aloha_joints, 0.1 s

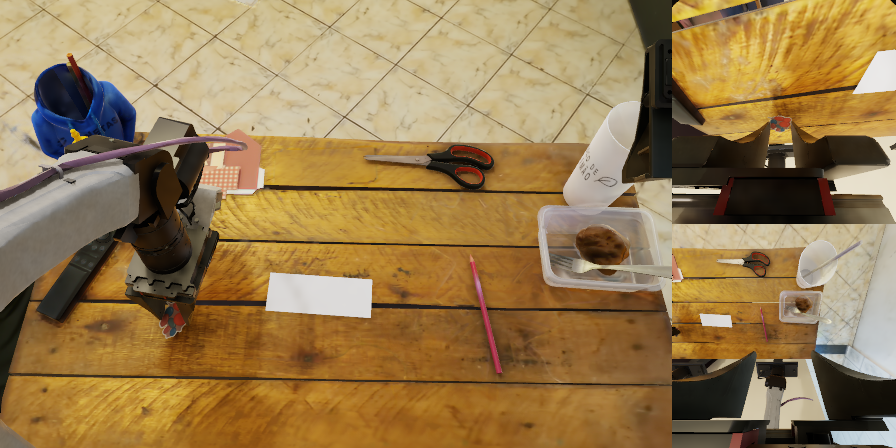R joints -12 86 110 -87 -6 -10, 274 -308 308, 47 1 -88, -1 -100 -1, 87. L joints -15 100 63 -55 0 -4, 242 191 38, -5 0 -100, -20 -98 1, 33. Camera 12 0 698, 47 -2 -88, -1 -100 1
[-0.265, 1.747, 1.098, -0.966, 0.005, -0.070, 0.38, -0.210, 1.495, 1.922, -1.523, -0.104, -0.176, 1.00]

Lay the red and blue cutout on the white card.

[-0.360, 1.751, 1.184, -1.011, 0.003, 0.086, 0.30, -0.210, 1.495, 1.922, -1.523, -0.104, -0.176, 1.00]
